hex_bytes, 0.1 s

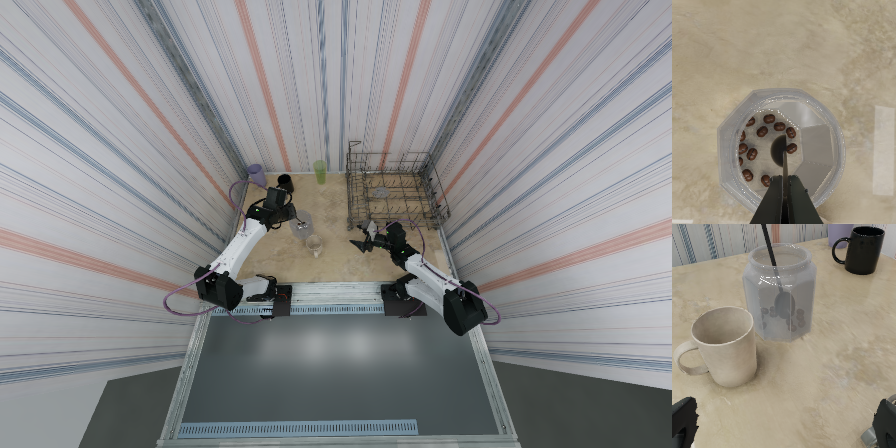R 82 776 388, -87 28 41, 43 1 90, 80. L -210 736 480, 13 80 59, 96 -26 14, 3. Camera 954, -1 87 49, 100 1 0

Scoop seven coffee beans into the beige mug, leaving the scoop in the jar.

8008008008008008001DB7F88058438167D980AFFF
